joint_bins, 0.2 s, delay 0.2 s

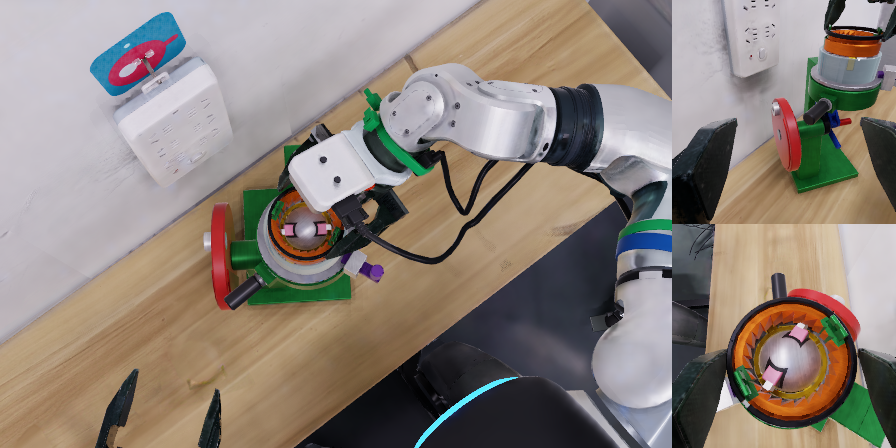R joints -74 -57 43 -10 45 47 53, 281 -28 266, 3 73 -68, 100 -4 1, 71. L joints 13 88 -31 -10 -69 -52 -29, 226 167 244, 62 -78 -5, -78 -62 0, 70. Camera 127 59 1050, 17 -12 -98, -60 -80 0

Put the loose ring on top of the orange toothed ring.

129 129 129 129 127 127 128 189 128 128 128 128 128 128 128 224
